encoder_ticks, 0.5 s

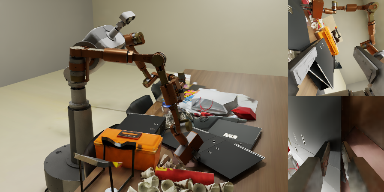R joints 44 81 -98 -66 107 -34 127, 871 -302 38, 37 49 -79, -47 -64 -61, 15. L joints 27 62 -70 -93 -115 56 12, 639 150 211, -4 -100 -1, -38 1 93, 50. Base. Camera 1020 -1721 902, -28 90 -34, 95 30 0
2546,2964,929,1294,3260,1658,3494,15,2356,2750,1251,993,735,2685,2185,50,0,0,2048

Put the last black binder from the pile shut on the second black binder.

2547,2956,930,1285,3270,1656,3482,0,2356,2750,1251,993,735,2685,2185,50,0,0,2048
